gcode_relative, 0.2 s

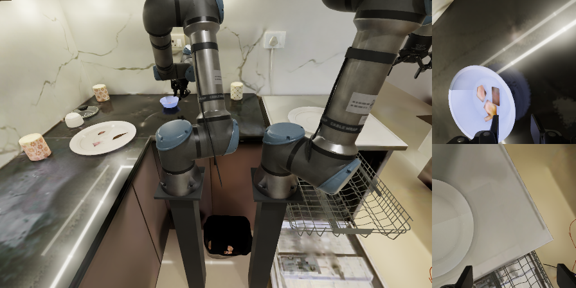R 344 -699 286, 18 -9 -98, -43 -90 0, 88. L 652 308 72, 23 38 -90, -45 -77 -44, 38. Camera -560 -2 581, 82 6 -58, 5 -100 -3

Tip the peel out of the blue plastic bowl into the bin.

T2 G91 G1 X-0.5 Y-0.1 Z0.1 A0.0 B0.0 C0.0 S37.8
